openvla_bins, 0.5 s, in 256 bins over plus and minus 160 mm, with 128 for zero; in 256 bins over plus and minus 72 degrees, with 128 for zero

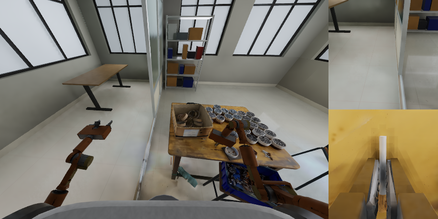R 432 288 762, 5 70 71, 85 34 -40, 3. L -446 93 692, 2 -50 86, 100 2 -1, 84. Base. Camera 719, 0 -77 -64

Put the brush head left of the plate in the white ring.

133 118 105 126 94 102 0 128 128 128 128 128 128 254 128 128 128
